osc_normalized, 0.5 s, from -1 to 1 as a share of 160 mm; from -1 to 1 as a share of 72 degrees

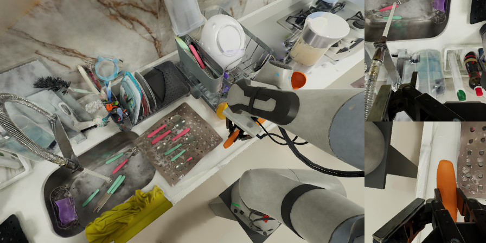R 221 -381 319, -13 31 -94, 99 14 -9, 26. L 346 352 594, 48 2 -88, 2 100 3, 87. Camera 131 -47 1014, 36 -26 -90, -58 -81 0

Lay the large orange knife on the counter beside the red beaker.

[-0.083, -0.407, -0.187, 0.095, -0.038, 0.059, 1.00, 0.000, 0.000, 0.000, 0.000, 0.000, 0.000, -0.99]
